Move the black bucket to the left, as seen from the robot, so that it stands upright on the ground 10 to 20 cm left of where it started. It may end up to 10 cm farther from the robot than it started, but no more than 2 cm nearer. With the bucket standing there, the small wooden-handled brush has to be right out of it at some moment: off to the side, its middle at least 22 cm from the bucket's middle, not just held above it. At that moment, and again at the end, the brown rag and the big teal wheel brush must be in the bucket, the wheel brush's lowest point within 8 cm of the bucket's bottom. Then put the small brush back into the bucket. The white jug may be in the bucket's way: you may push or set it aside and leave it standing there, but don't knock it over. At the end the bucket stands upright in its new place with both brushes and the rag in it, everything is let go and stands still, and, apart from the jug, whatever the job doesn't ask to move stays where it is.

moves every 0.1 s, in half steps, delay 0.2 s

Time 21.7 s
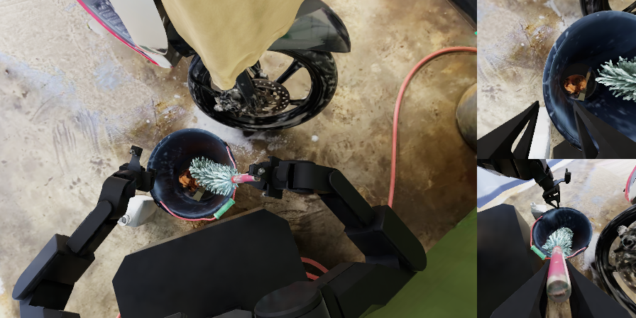C582 R503679262425566500506508599023e600661218 L423725271516593534596494473052e365677196

R549400527500482488490 L564498487481526514495
R569420530499490487490 L561498487481524514492
R584432533499496490490e528374483 L557500489480522516495e535462575
R597456523497500491490e530348458 L553500492480522516493e533452577
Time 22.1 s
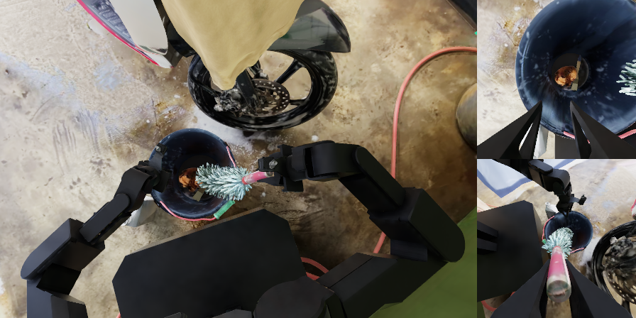C582 R511657262430571487489507599023e605637224 L437722269512597520590498457041e372674209

R604474520498506489490 L545498493482522517500
R582494518494508491490 L530506494486514510500
R573504519493508481490 L519514489488508507500e518468535
R525504521496506502490 L501514491492502505500e504470524
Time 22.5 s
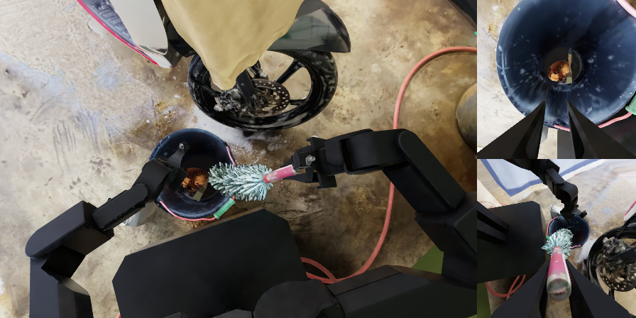C582 R528649261437576484485508599023e608610219 L448720268506599510583501444034e378667221

R512506518499506502490 L488506504500502507500
R507502514501506503490 L493508500
R509502515501506503490 L495512497
R509506515 L495512497
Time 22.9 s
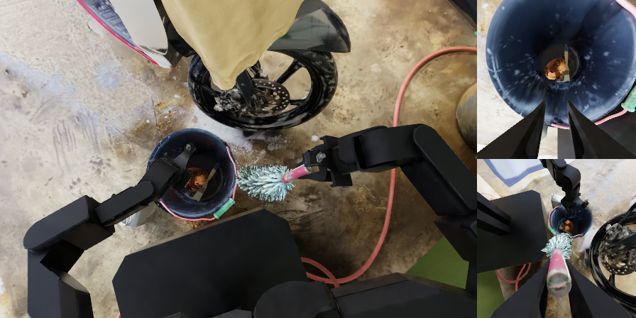C582 R530649262435574484486509599023e607600217 L448720267504600506582500443034e380664224

R509504515 L495510497
R507504512 L495510497
R503504507 L498508496
L498506496
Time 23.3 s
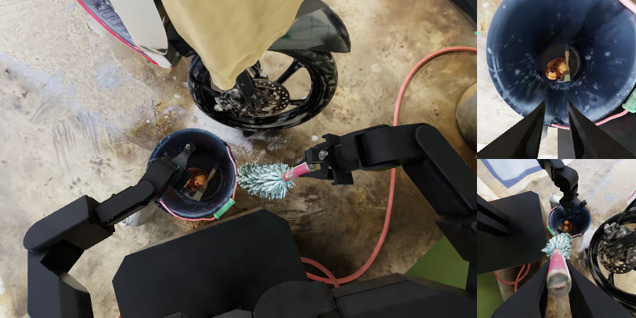C582 R531649263435574485488509599023e607600217 L448721267504600506583500444034e380664224

L499504497
hold
hold
hold
